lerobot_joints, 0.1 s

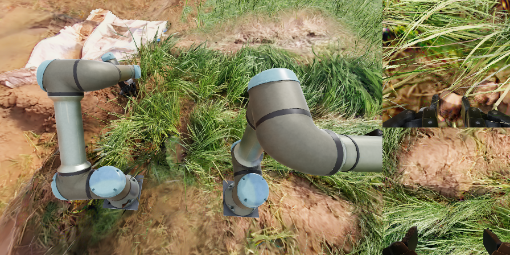R joints 3 -95 99 -94 -90 -71, 157 -725 480, -1 0 -100, 26 97 0, 87. L joints 95 -38 81 -119 -106 -54, 645 395 67, -23 -29 -93, -87 49 6, 32. Camera -152 -41 1142, 48 1 -88, 6 -100 1
{"right_j1.pos": 3.1, "right_j2.pos": -95.2, "right_j3.pos": 99.0, "right_j4.pos": -94.5, "right_j5.pos": -90.2, "right_j6.pos": -71.4, "right_grip.pos": 99, "left_j1.pos": 95.0, "left_j2.pos": -37.6, "left_j3.pos": 80.5, "left_j4.pos": -118.6, "left_j5.pos": -106.0, "left_j6.pos": -54.0, "left_grip.pos": 36}

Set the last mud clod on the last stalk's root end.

{"right_j1.pos": 3.1, "right_j2.pos": -95.2, "right_j3.pos": 99.0, "right_j4.pos": -94.5, "right_j5.pos": -90.2, "right_j6.pos": -71.4, "right_grip.pos": 100, "left_j1.pos": 94.9, "left_j2.pos": -36.9, "left_j3.pos": 80.9, "left_j4.pos": -119.6, "left_j5.pos": -106.1, "left_j6.pos": -54.1, "left_grip.pos": 0}
